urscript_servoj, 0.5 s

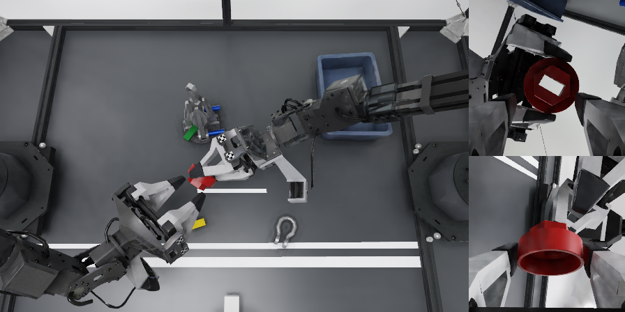R joints -16 20 31 123 46 125, 3 49 145, -40 88 -26, -11 23 97, 50. L joints -33 12 42 92 70 15, -24 68 154, 66 -71 -25, 60 70 -38, 48. Camera -130 -14 704, 29 1 -96, 0 -100 -1
servoj([-0.2858, 0.3476, 0.5399, 2.1382, 0.8101, 2.1789]) # right
rq_move(35) # right
servoj([-0.5758, 0.2020, 0.7287, 1.6124, 1.2262, 0.2548]) # left
rq_move(41) # left

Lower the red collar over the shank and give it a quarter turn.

servoj([-0.2858, 0.3488, 0.5380, 2.1385, 0.8100, 2.1789]) # right
rq_move(228) # right
servoj([-0.5399, 0.2314, 0.7039, 1.6373, 1.2200, 0.2422]) # left
rq_move(45) # left
